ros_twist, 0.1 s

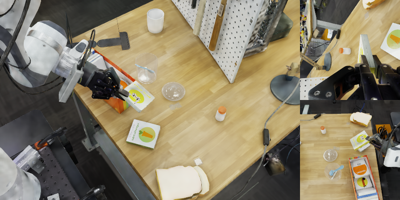R 418 57 178, 53 -70 -48, -50 20 -84, 13. Camera 147 -454 944, 35 47 -81, 81 -59 0

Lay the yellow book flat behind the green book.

twist: {linear: {x: 0.069, y: -0.079, z: -0.032}, angular: {x: 0.21, y: -0.15, z: -0.17}}
gripper: {position: 0.000}
